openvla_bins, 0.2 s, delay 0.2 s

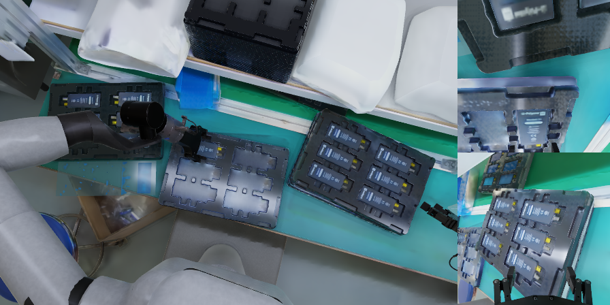R 515 141 865, -49 -49 72, 77 15 62, 71. L -72 -16 966, 44 26 86, 20 -96 19, 53. Camera 998, 0 -19 -98

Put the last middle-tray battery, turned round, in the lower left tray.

128 128 128 128 128 128 255 128 128 128 128 128 128 192
